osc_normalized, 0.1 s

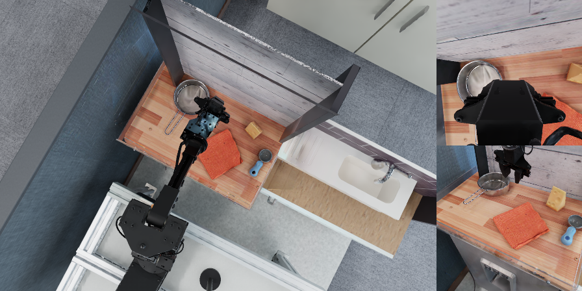R 381 60 70, 31 14 -94, -9 -98 -18, 30. Camera 236 -42 902, 8 5 -100, 49 -87 0

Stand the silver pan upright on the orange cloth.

[0.010, 0.018, -0.011, 0.000, 0.071, 0.016, -0.12]
